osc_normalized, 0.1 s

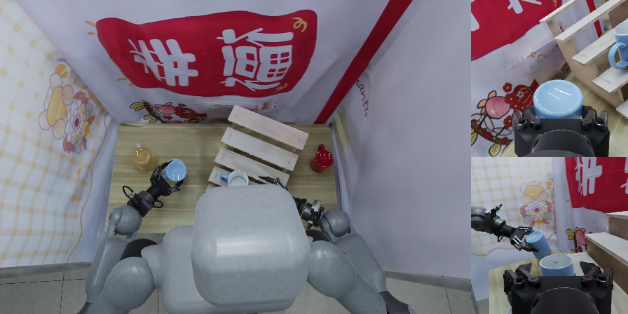R 243 -103 226, 48 87 -14, 87 -49 -9, 89. L 342 187 183, 72 -53 -45, -69 -57 -45, 78. Camera 23 -17 1331, 29 -2 -96, -6 -100 0

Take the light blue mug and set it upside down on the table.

[0.001, 0.008, -0.033, -0.031, -0.011, -0.002, -1.00, 0.029, 0.046, -0.107, -0.108, 0.140, 0.139, -0.42]
